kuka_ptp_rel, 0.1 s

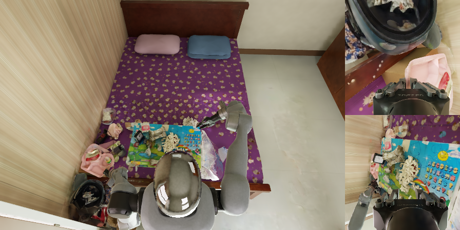R joints 30 78 -154 47 147 -41 -74, 569 -162 474, -10 73 -68, 12 -67 -74, 37. L joints 74 -84 -54 -65 -115 -36 -12, 339 583 146, 27 66 -70, 37 60 71, 11. Camera -157 3 1712, 56 2 -83, 0 -100 -2

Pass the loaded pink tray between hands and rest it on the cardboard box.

R: GRIP(37.8)
L: PTP_REL {A1 -0.07, A2 0.44, A3 0.48, A4 0.60, A5 -0.63, A6 -0.07, A7 0.52}
L: GRIP(0.0)
